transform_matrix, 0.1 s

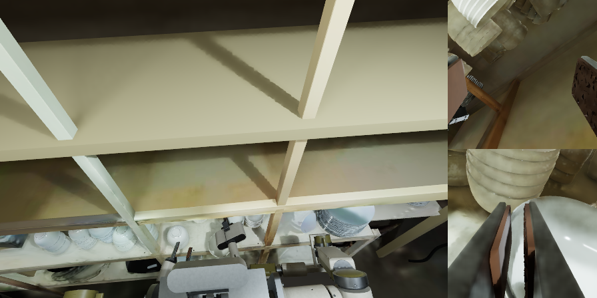R 457 -53 113, 90 10 -42, 24 -92 30, 7. L 309 164 156, 96 -27 0, 20 71 67, 67. Camera -61 -37 1289, 66 -3 -75, -7 -100 -3
right matrix: 0.356 0.238 0.904 0.457 0.373 -0.923 0.097 -0.053 0.857 0.302 -0.417 0.113; gripper: 0.007
left matrix: 0.177 0.199 0.964 0.309 0.648 0.714 -0.266 0.164 -0.741 0.671 -0.003 0.156; gripper: 0.067

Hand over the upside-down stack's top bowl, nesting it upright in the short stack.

right matrix: 0.353 0.239 0.905 0.457 0.371 -0.923 0.099 -0.054 0.859 0.301 -0.415 0.111; gripper: 0.000
left matrix: 0.173 0.197 0.965 0.308 0.648 0.715 -0.263 0.165 -0.742 0.670 -0.004 0.156; gripper: 0.066
